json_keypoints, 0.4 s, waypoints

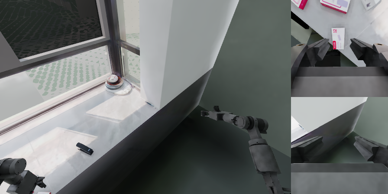R 752 -455 237, 76 0 -65, 2 -100 3, 74. L 308 570 51, -2 0 -100, 100 -3 -2, 53. Base. Camera 105 -2 970, 74 -1 -68, 0 -100 1
{"right": {"points": [661.6, -454.1, 315.7, 751.6, -407.6, 236.0, 753.4, -501.7, 238.7]}, "left": {"points": [310.1, 570.8, 171.3, 344.7, 569.4, 50.7, 271.5, 571.3, 51.9]}, "base": [0.0, 0.0, 0.000]}

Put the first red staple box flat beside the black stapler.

{"right": {"points": [661.5, -454.1, 315.6, 751.6, -407.6, 236.0, 753.3, -501.7, 238.7]}, "left": {"points": [309.5, 571.3, 164.9, 345.0, 569.8, 44.4, 270.1, 571.6, 45.6]}}
